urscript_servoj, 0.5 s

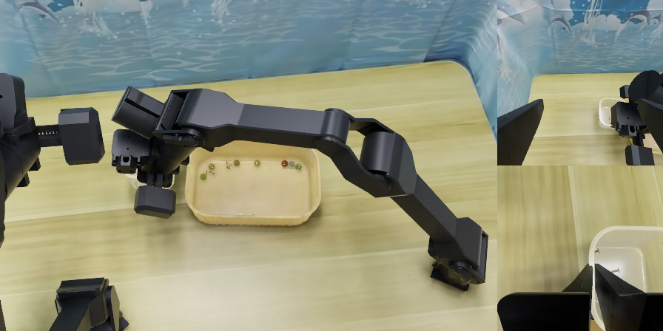R joints 10 131 118 -48 -5 -15, 221 205 107, 12 48 -87, 99 -16 5, 0. L joints 45 49 91 -80 -1 0, 178 298 374, 79 -5 -61, -7 -100 -1, 86. Camera -226 89 935, 47 -7 -88, -16 -99 -1
servoj([0.1664, 2.2874, 2.0640, -0.8453, -0.0937, -0.2594]) # right
rq_move(254) # right
servoj([0.7827, 0.8546, 1.5906, -1.3934, -0.0098, 0.0019]) # left
rq_move(0) # left

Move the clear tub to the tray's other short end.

servoj([0.1668, 2.2935, 1.9703, -0.7446, -0.0924, -0.2574]) # right
rq_move(255) # right
servoj([0.7541, 0.8692, 1.5991, -1.4018, -0.0365, -0.0220]) # left
